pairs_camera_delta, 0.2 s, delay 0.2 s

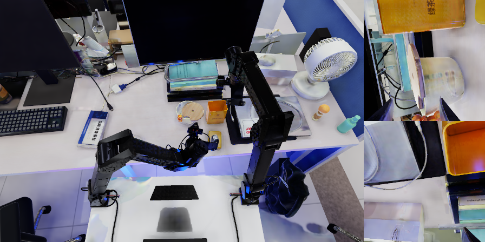R 236 -138 920, 20 23 95, -97 -9 23, 88. L 60 30 936, 16 -68 71, -5 72 70, 41. Camera 914, -2 -51 -86

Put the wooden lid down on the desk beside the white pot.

R: position x=+0 y=+0 z=+0 rotation rx=+0.0 ry=+0.0 rz=-0.1 grip=+1 | L: position x=+3 y=-19 z=+25 rotation rx=+0.0 ry=-0.5 rz=-0.4 grip=-5
